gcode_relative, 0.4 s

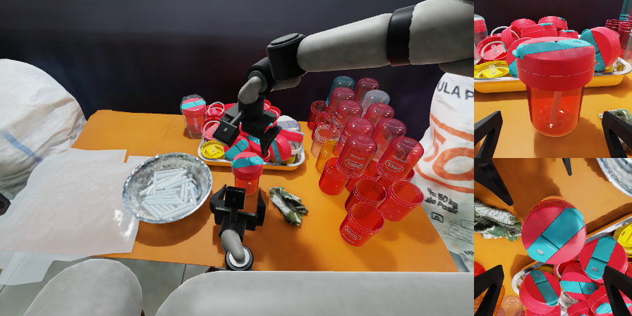R 501 33 183, 0 0 -100, 59 81 0, 89. L 434 51 70, 98 -19 -6, -19 -98 0, 89. Base. Camera 64 61 580, 70 0 -72, 1 -100 0

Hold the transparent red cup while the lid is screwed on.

T1 G91 G1 X-1.0 Y1.6 Z-0.2 A0.0 B0.1 C0.2 S90.0
T2 G91 G1 X0.0 Y0.0 Z1.3 A0.0 B0.0 C0.0 S90.0
